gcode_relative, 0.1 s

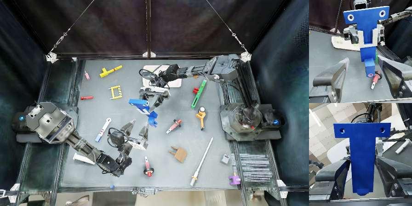R 6 17 195, -87 46 18, 32 81 -50, 44. L -43 39 165, 92 -40 -3, -35 -83 44, 61. Camera -319 -5 974, 41 -2 -91, -2 -100 2

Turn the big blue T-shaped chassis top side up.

T1 G91 G1 X0.0 Y0.0 Z0.0 A0.0 B0.0 C0.0 S0.0
T2 G91 G1 X-0.5 Y-1.8 Z-0.4 A-0.8 B-0.3 C0.5 S61.0
